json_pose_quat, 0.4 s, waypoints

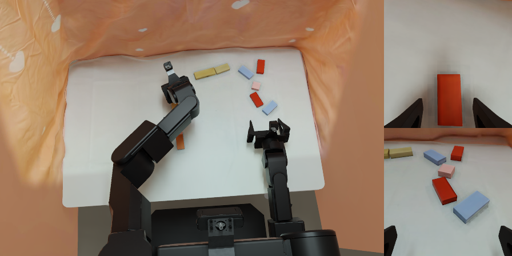R 437 -228 55, 93 0 -37, 0 -100 1, 99. L 606 99 47, 53 23 -82, 39 -92 0, 49. Camera 79 51 1198, 30 -1 -95, -7 -100 -1
{"right": {"position": [0.437, -0.228, 0.055], "rotation": [0.003, 0.828, 0.004, 0.560], "gripper": 0.099}, "left": {"position": [0.606, 0.099, 0.047], "rotation": [0.062, -0.935, -0.189, -0.293], "gripper": 0.049}}

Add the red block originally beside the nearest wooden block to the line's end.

{"right": {"position": [0.437, -0.229, 0.053]}, "left": {"position": [0.607, 0.101, 0.047], "rotation": [0.062, -0.935, -0.190, -0.293], "gripper": 0.050}}
